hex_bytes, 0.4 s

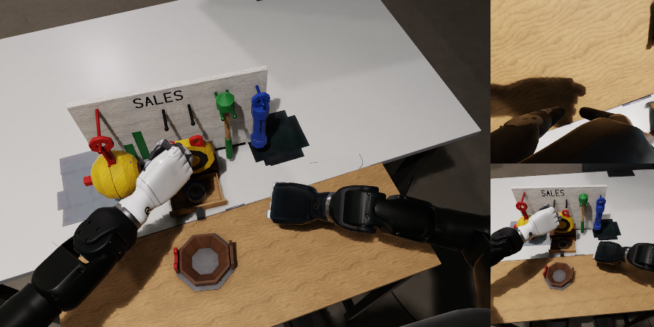R 84 801 335, -6 99 11, -100 -7 7, 14, tips -31 89 169, -32 130 175, -32 98 117, -52 101 114, -69 103 109. L -147 652 413, -15 28 95, 96 -17 20, 25, tips -7 88 173, -7 135 184, 6 98 122, 25 101 123, 44 103 122. Camera 862, 0 87 50, 100 0 0

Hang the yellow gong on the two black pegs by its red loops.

7D57F280A7FB714760F8380282D7F28057CB7EB8008008008008008008008008008197EA8A8845837849FFF800800800800800800800800800800800800800800800
